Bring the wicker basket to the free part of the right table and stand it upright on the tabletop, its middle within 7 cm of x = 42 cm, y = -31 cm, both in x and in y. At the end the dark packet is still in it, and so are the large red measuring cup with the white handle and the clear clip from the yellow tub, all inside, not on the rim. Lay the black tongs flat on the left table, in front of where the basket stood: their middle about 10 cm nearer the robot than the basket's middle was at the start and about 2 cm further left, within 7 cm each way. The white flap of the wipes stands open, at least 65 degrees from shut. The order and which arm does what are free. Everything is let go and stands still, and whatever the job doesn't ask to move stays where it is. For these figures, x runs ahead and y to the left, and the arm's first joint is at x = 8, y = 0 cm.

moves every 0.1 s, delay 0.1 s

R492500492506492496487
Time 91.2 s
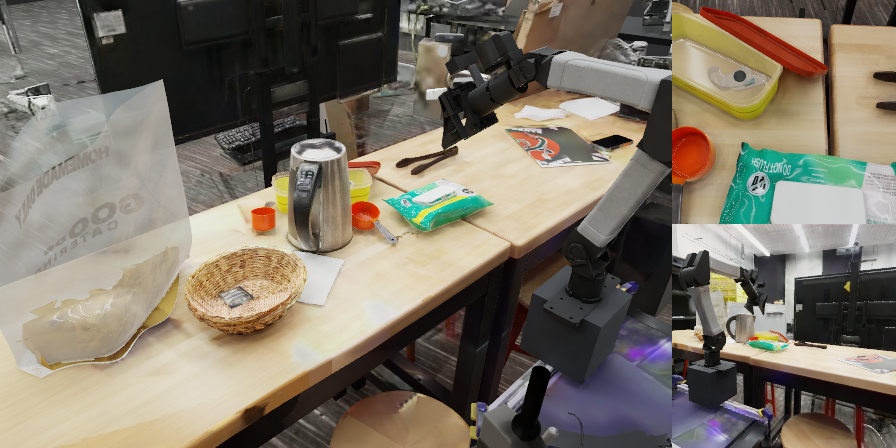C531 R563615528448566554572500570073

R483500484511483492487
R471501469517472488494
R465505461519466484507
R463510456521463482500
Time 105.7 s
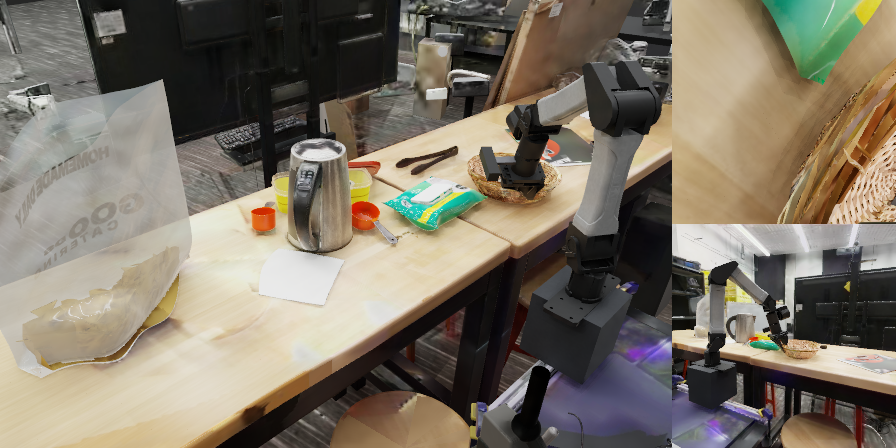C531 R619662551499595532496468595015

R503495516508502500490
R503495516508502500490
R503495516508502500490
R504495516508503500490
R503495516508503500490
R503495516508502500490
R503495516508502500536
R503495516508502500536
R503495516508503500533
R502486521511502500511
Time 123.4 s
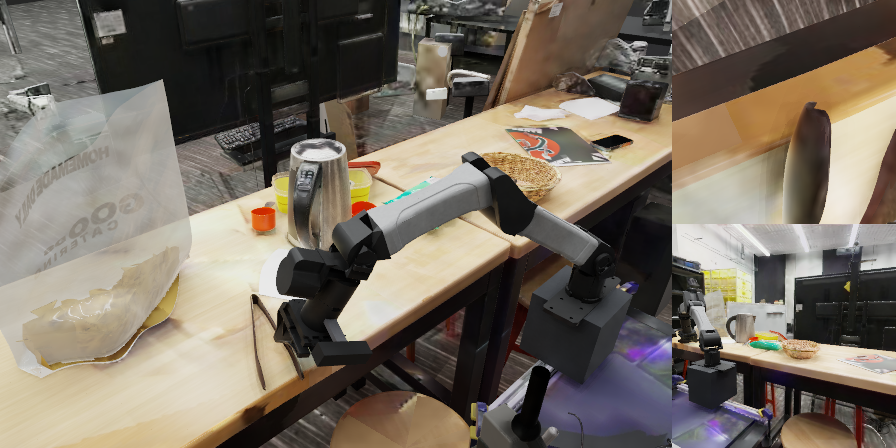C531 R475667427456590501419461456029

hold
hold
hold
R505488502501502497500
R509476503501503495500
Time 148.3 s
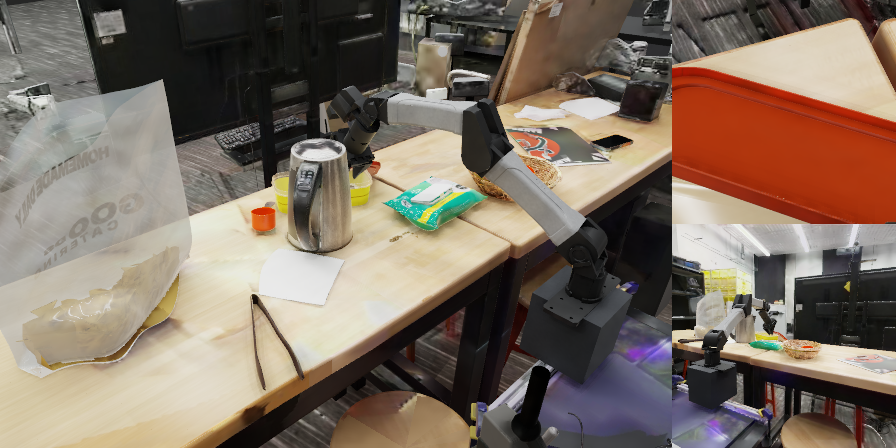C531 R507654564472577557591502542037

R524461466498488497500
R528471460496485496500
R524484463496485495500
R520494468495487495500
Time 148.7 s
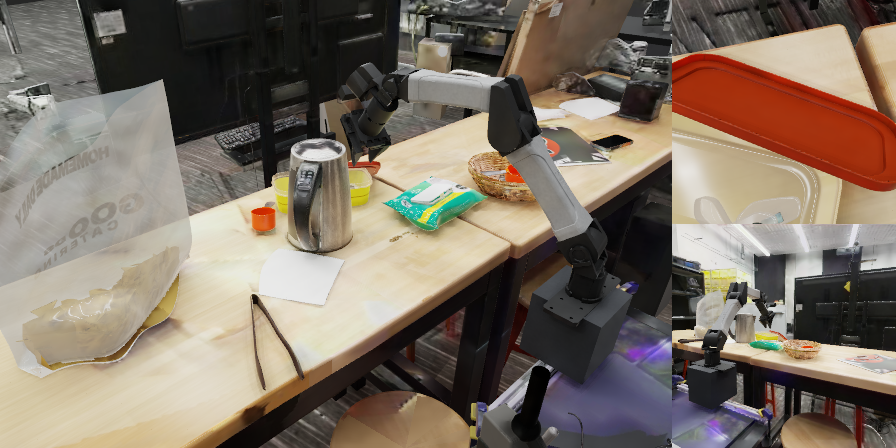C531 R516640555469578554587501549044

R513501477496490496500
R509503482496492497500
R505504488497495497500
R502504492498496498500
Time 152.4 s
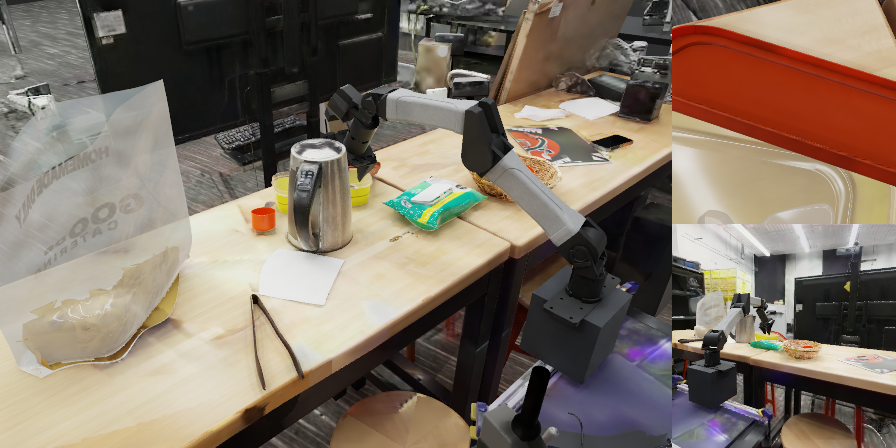C531 R508654556476582551590500543044

R500511504
R500508502
R500504502
hold
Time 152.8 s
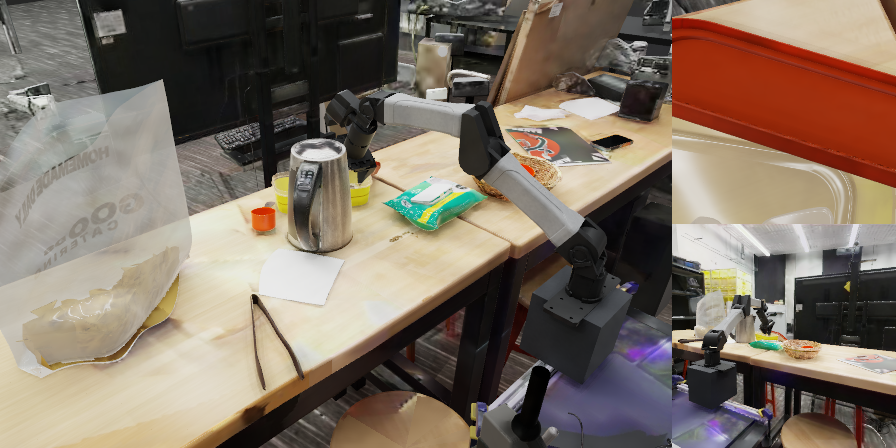C531 R508658557478583551591498541044

R499497501
R499497500
hold
hold
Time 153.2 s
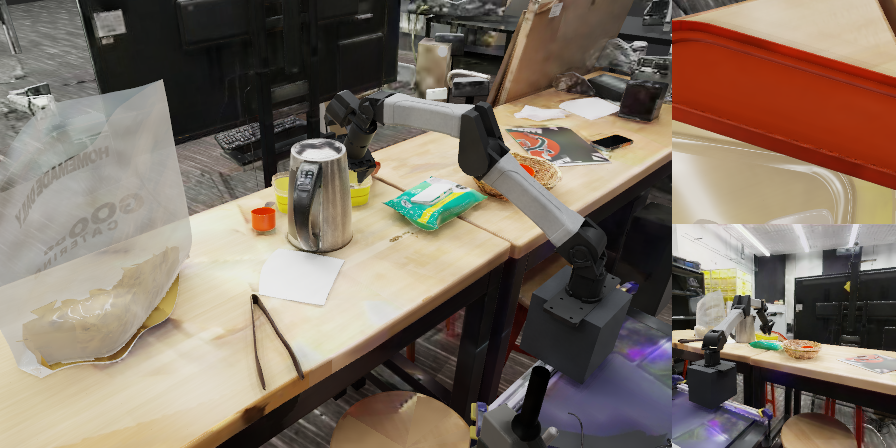C531 R508657557478583552591499541044

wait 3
R501501500
R501503499
R501503499
hold
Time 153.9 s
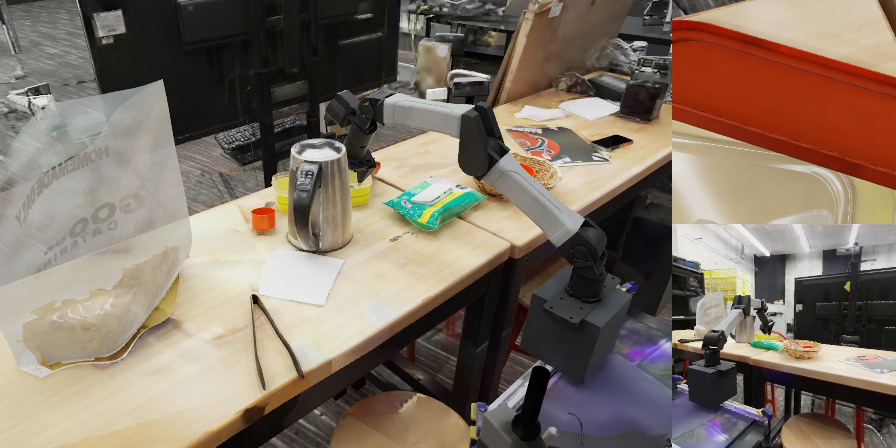C531 R508658557478583552591498541044

R500497500
R500497499
R500496499
R501496498
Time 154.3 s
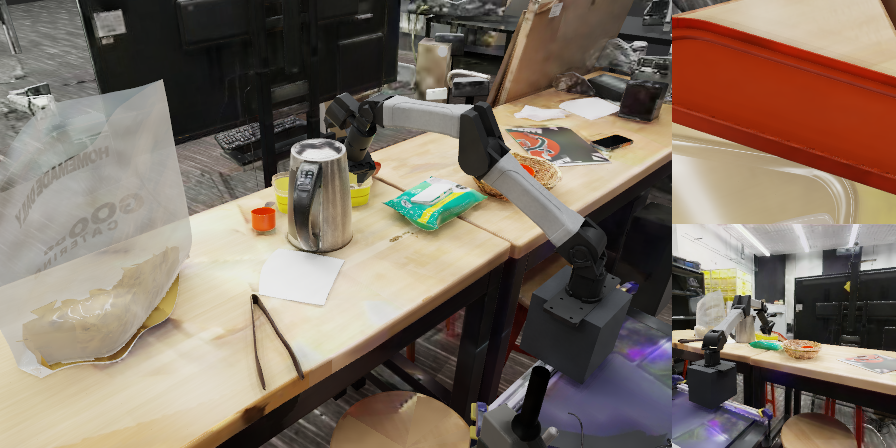C531 R507659558478583552591498541044

R501496498
R501496498
R500496499
R500496499
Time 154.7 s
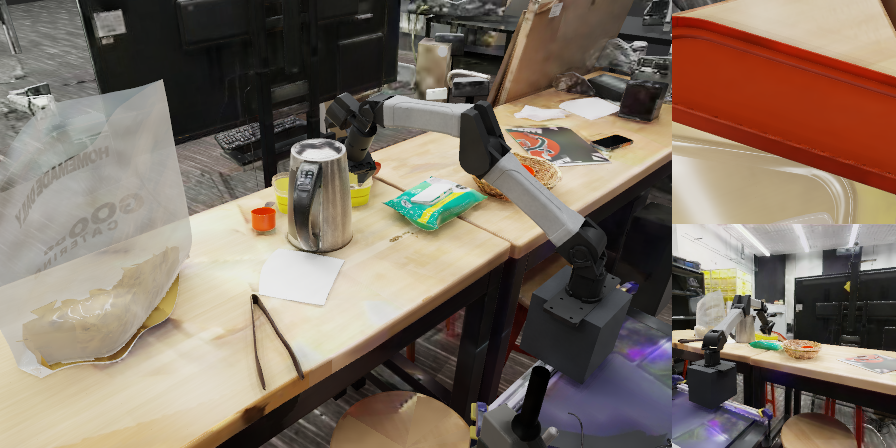C531 R508659557478583552591498541044

R500496499
R500496499
R500496499
R499496500
R499496500
R498497501
R498497501
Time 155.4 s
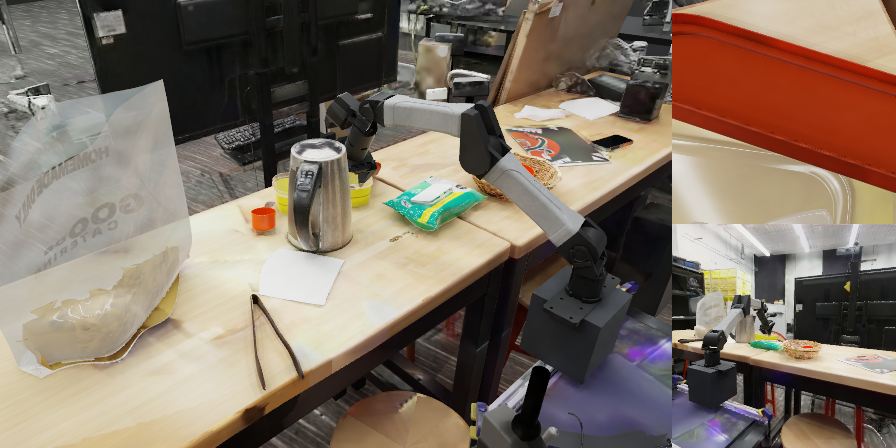C531 R508659557479583551591498541044

R498497501
R498498502
R498498502
R498498502
R498498502
R498498501
R498499501
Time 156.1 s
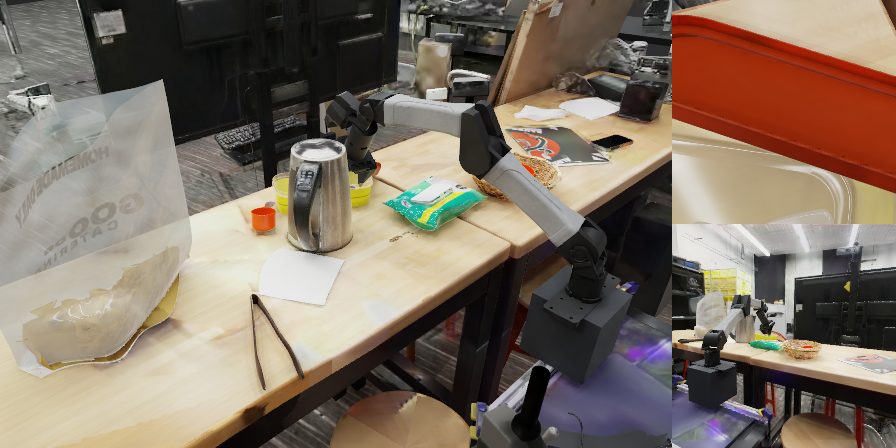C531 R508658557478583551591498541044

hold
hold
hold
hold
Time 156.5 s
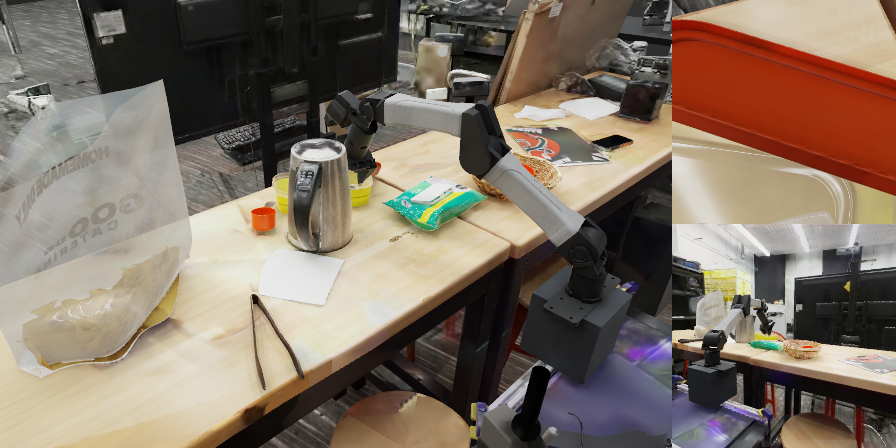C531 R508658557478583552591499541044

R500502501500500500495
R500502501500500500495
R500502500500500500491
R500502500500500500491
R500502500500500500495
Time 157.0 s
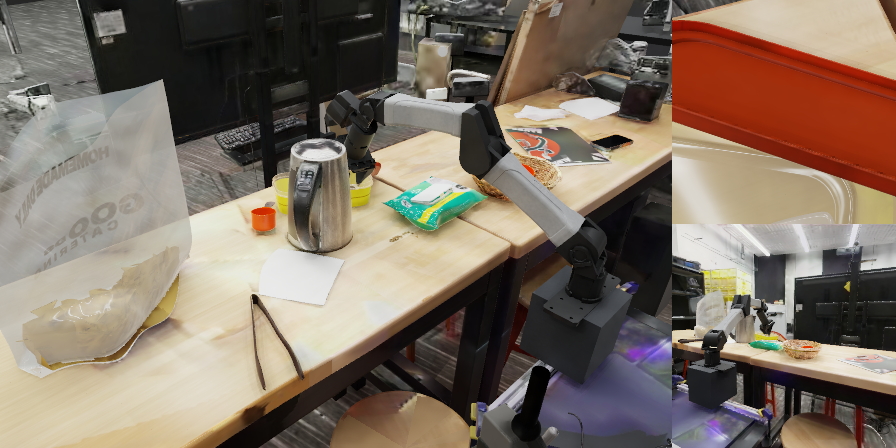C531 R508657557478583552591499541031

R501502500500500500491
R501502499500500500491
R502502499499500499491
R502502499499500499491
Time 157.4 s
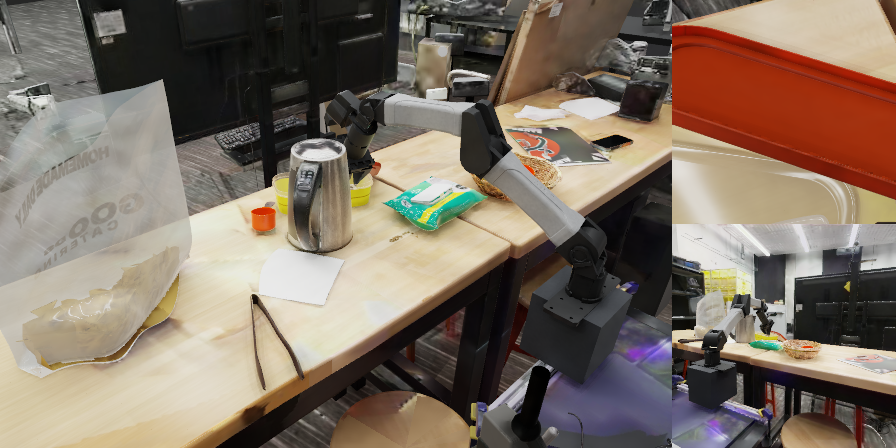C531 R507657557477582552591500541023

R502502499499500499495
R502502499499500499495
R502502499499500499495
R502502499499500499505
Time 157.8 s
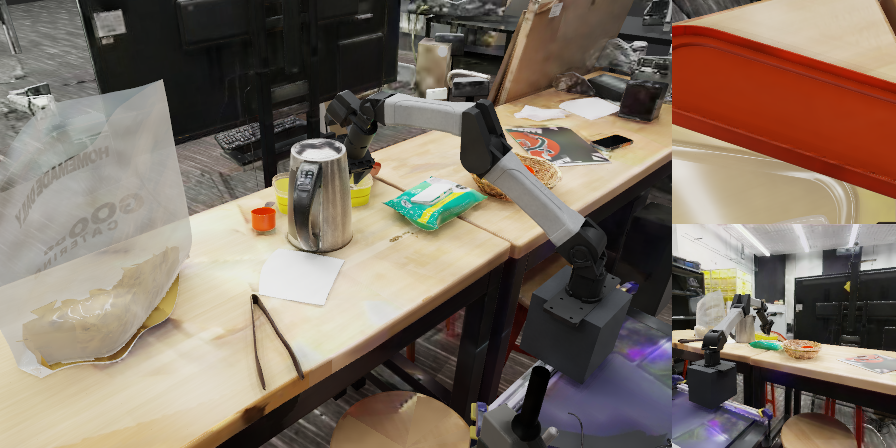C531 R507657557477582552591500541022

R501502499
R501502499
R500502500
R500503501
R499503501
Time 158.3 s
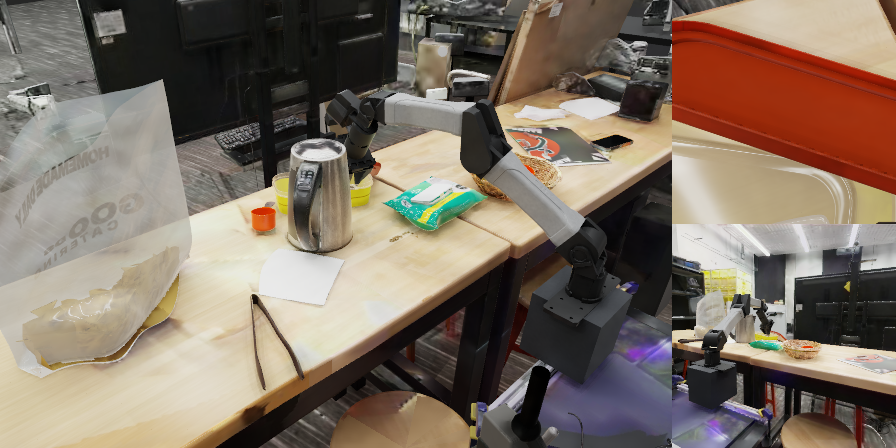C531 R508657557477583552591499541022

R499503501
R499503501
R500504501
R500505500
R501505500
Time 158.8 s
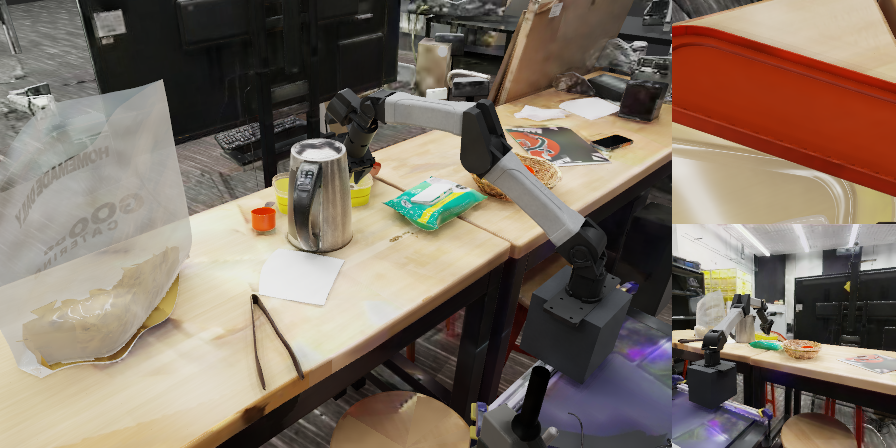C531 R507656557477582552591500541022

R501505500
R500505500
R500505500
R500505500
R500505500
R500504500
R500503500
hold
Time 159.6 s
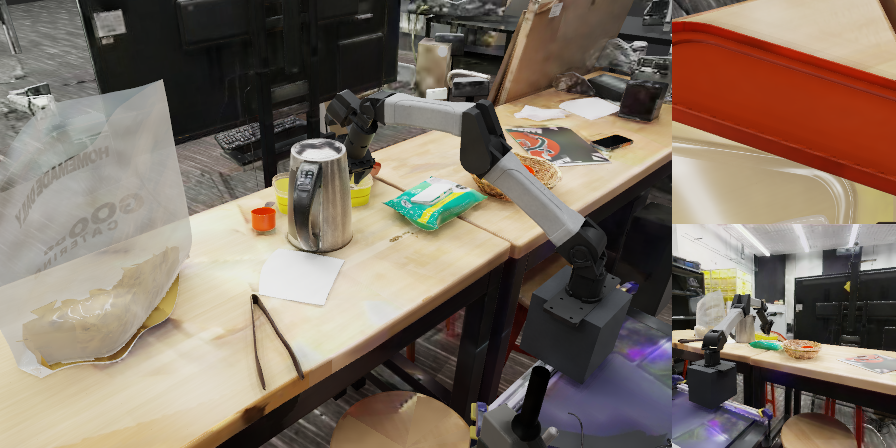C531 R508657557477583552591499541022

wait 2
R502492500501500500500
R504483501501500501500
R505473501502500502500
R507462502503500503500
R510443502505500505500
R513425501507499508500
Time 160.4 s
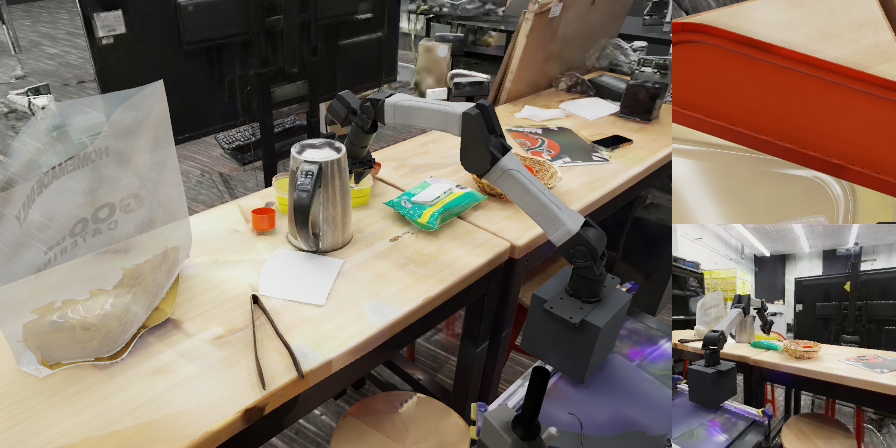C531 R508657557478583552591499541022

R532418503507502509500
R550418504507504509500
R572436505505507506500
R582455508503508503500
